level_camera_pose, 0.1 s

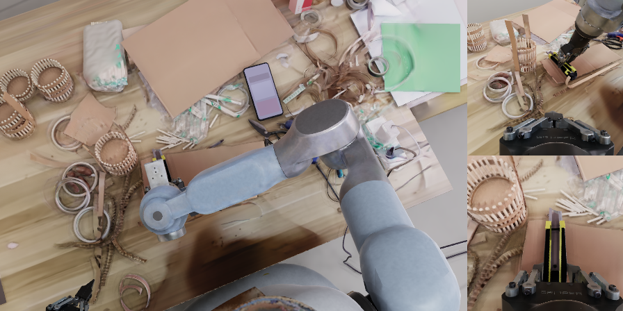R -171 1280 301, -12 92 38, 96 1 27, 36. L -303 1154 54, 25 66 71, 94 0 -34, 0. Camera 1322, 0 96 28, 100 0 0
R457820325488592538596501527036 L424789263525566571594500466000

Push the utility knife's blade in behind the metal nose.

R457823327492592539598500521000 L421787262520565573596500473000
